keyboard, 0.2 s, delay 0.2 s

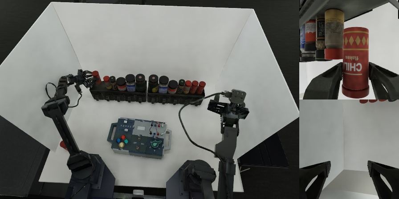R 345 634 416, 29 31 90, -95 0 31, 66. L -364 889 753, 72 44 54, -60 -2 80, 40. Camera 1096, 0 84 54, 100 0 0

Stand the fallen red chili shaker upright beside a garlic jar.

L> d2 f15 x40
